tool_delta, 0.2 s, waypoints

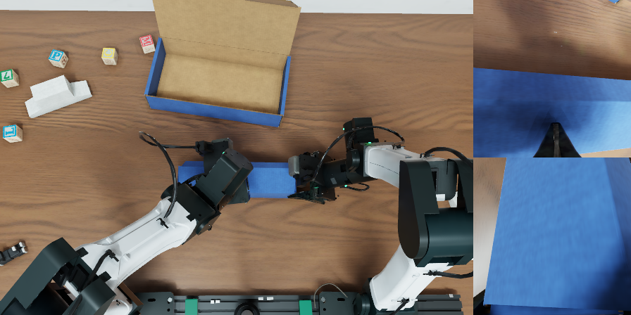R 151 880 235, -76 65 -2, -2 1 100, 63. L 14 828 229, 29 83 47, 94 -34 3, 0. Camera 903, 2 95 32, 100 -2 0

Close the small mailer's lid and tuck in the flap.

R504500495497497497531 L505502509499500502500
